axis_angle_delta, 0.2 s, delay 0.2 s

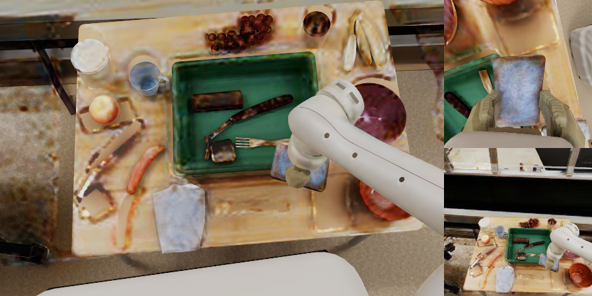R 438 -219 120, 0 0 -100, -91 41 0, 64. Camera 134 -12 1250, 31 -4 -95, -13 -99 0

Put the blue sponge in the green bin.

position: 2.6 0.3 -0.2; rotation: 0.05 -0.04 1.00 3.2; gripper: 2.3
